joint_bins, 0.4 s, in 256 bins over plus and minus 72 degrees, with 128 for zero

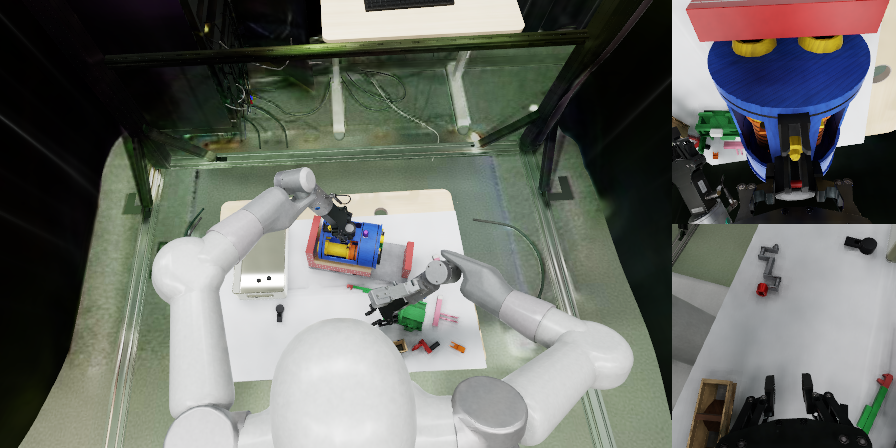R joints 50 57 -85 -95 25 -4 55, 281 -92 93, -24 66 -71, 94 34 0, 25. L joints -91 7 115 -49 126 -10 63, 505 -38 203, -12 -48 -87, 97 -24 0, 34. Camera 30 4 1229, 43 -1 -90, -6 -100 -2

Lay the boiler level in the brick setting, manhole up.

128 128 128 128 128 128 128 94 129 128 128 129 128 129 128 0
